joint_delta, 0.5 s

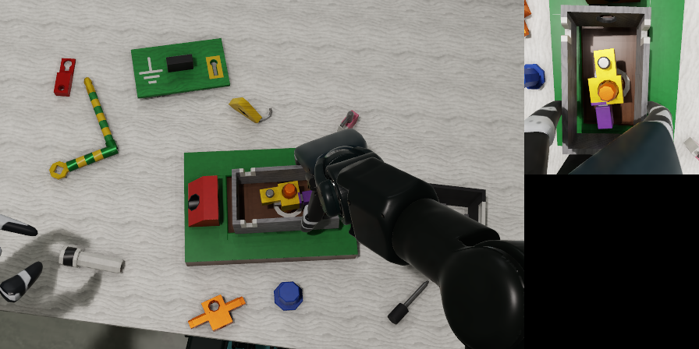R joints -110 -17 133 15 60 19 8, 502 -19 86, -14 17 -98, 98 19 -11, 82, tips -3 37 201, 3 132 199, -12 80 139, -35 88 135, -57 99 133. L joints -106 101 -131 -47 -66 2 37, 344 282 223, 33 -90 -30, 85 42 -33, 40, tips -16 76 182, -7 168 173, 5 111 123, 28 117 119, 51 127 115. Camera 196 -3 1006, 33 5 -94, 14 -99 0

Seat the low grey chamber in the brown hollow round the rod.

R501503500504499492494455 L500500500500500500500506t500501500i500500500
